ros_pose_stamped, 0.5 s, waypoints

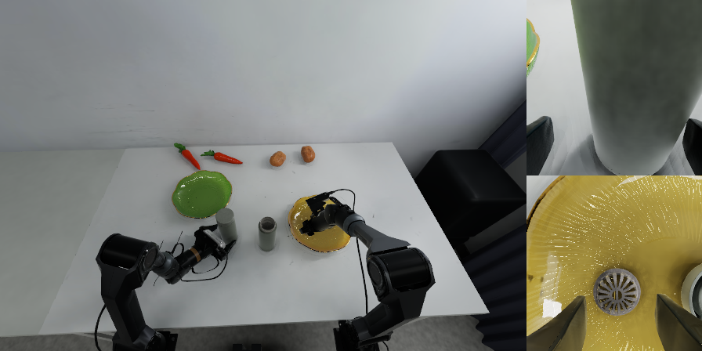R 342 -223 47, 31 14 -94, 40 -92 0, 48. L 328 107 33, 67 -63 -39, -68 -73 0, 90. Camera -69 -17 854, 64 -3 -77, -5 -100 0
right_pose: {position: {x: 0.3422, y: -0.2226, z: 0.0472}, orientation: {x: -0.964, y: -0.201, z: -0.168, w: 0.037}}
right_gripper: {position: 0.0480}
left_pose: {position: {x: 0.3281, y: 0.1072, z: 0.0327}, orientation: {x: 0.776, y: -0.307, z: 0.512, w: 0.201}}
left_gripper: {position: 0.0904}

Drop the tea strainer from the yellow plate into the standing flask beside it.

right_pose: {position: {x: 0.3473, y: -0.2167, z: 0.0228}, orientation: {x: -0.964, y: -0.204, z: -0.165, w: 0.038}}
right_gripper: {position: 0.0483}
left_pose: {position: {x: 0.3103, y: 0.1165, z: 0.0443}, orientation: {x: 0.775, y: -0.315, z: 0.507, w: 0.207}}
left_gripper: {position: 0.0920}
